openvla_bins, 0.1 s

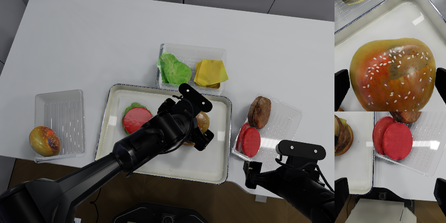R 228 129 580, -9 -11 99, 98 16 10, 99. L 61 28 702, 30 -4 95, 75 63 -20, 99. Camera 755, 0 -31 -95

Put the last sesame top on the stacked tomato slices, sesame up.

128 128 128 128 128 128 255 126 126 120 128 128 128 255
